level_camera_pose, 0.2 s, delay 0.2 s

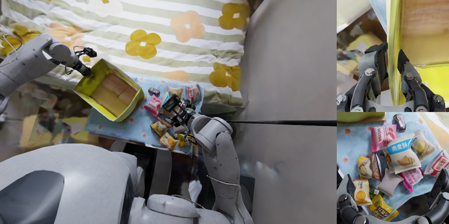R 33 618 100, -46 76 46, 70 -1 71, 121. L -469 772 335, 8 99 -7, 82 -11 -56, 13. Camera 868, 0 99 14, 100 0 0
R508654275454576546570499571121 L383693334508599493582489444013

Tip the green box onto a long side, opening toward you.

R507658267451578539562500579121 L382687333510599499583490445000
